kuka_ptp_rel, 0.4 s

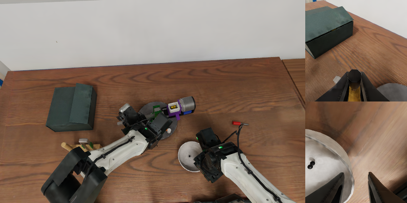R joints 14 70 32 -53 -1 72, 150 -211 50, -4 0 -100, -85 -52 3, 33. L joints -45 109 66 -32 -64 -77, 366 95 137, 73 55 -42, 63 -77 8, 15. Camera 55 -3 819, 48 -3 -88, -6 -100 -1

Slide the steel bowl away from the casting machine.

R: PTP_REL {A1 -0.32, A2 -9.25, A3 1.18, A4 -3.19, A5 -0.31, A6 -0.39}
R: GRIP(34.2)
L: PTP_REL {A1 -0.07, A2 -0.02, A3 0.02, A4 -0.06, A5 -0.03, A6 0.22}
L: GRIP(0.0)
